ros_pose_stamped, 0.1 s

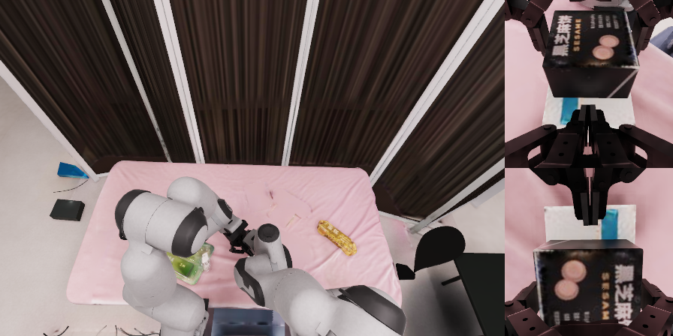R 193 -52 84, -1 0 -100, 79 -61 -1, 85. L 242 7 66, -45 -59 -66, -79 61 0, 1. Camera -131 -12 1232, 57 2 -82, 5 -100 1
right_pose: {position: {x: 0.1928, y: -0.0524, z: 0.0837}, orientation: {x: -0.897, y: -0.443, z: 0.004, w: 0.002}}
right_gripper: {position: 0.0850}
left_pose: {position: {x: 0.2416, y: 0.0071, z: 0.0660}, orientation: {x: 0.403, y: -0.818, z: 0.181, w: 0.367}}
left_gripper: {position: 0.0013}

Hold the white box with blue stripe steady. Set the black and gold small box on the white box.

right_pose: {position: {x: 0.1925, y: -0.0526, z: 0.0947}, orientation: {x: -0.897, y: -0.443, z: 0.004, w: 0.002}}
left_pose: {position: {x: 0.2406, y: 0.0068, z: 0.0611}, orientation: {x: 0.403, y: -0.820, z: 0.178, w: 0.365}}
left_gripper: {position: 0.0000}
